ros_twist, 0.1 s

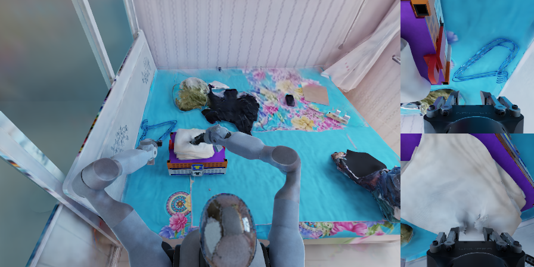R 706 104 262, 50 53 -69, -72 69 1, 43. L 709 333 264, 79 1 -62, 0 100 2, 38. Camera -120 66 1236, 67 -1 -74, -2 -100 0

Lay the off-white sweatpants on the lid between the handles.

right_twist: {linear: {x: 0.000, y: 0.001, z: -0.007}, angular: {x: 0.00, y: 0.00, z: 0.00}}
right_gripper: {position: 0.000}
left_twist: {linear: {x: 0.000, y: 0.000, z: 0.000}, angular: {x: 0.00, y: 0.00, z: 0.00}}
left_gripper: {position: 0.039}
